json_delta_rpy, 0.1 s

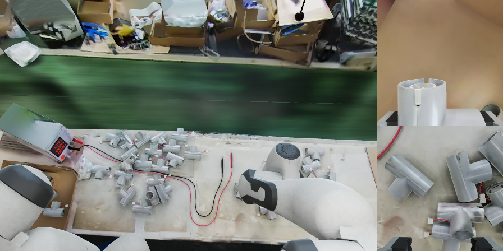R 281 -256 112, -21 -1 -98, 31 -95 -6, 50. L 222 647 93, 2 -4 -100, 87 49 -1, 55. Camera 57 17 1114, 44 2 -90, 3 -100 -1

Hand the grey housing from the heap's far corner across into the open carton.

{"right": {"position": {"x": -0.4, "y": -2.5, "z": -0.9}, "rotation": {"roll": -0.2, "pitch": -0.2, "yaw": 0.2}, "grip": 0.67}, "left": {"position": {"x": -0.3, "y": 2.5, "z": -1.0}, "grip": 0.64}}
